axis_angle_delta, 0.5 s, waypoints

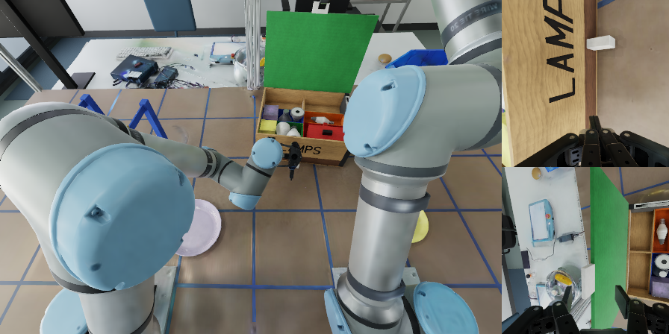R 804 -208 473, 42 -5 -91, -90 13 -42, 60. L 502 -56 73, 57 -8 -82, -81 12 -58, 0. Camera 1 -5 750, 55 3 -83, 1 -100 -2

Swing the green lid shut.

right position: 0.0 0.0 0.0; rotation: -0.74 -0.67 0.11 0.1; gripper: 6.0
left position: -1.7 6.5 11.7; rotation: 0.13 0.99 0.00 9.8; gripper: 4.0
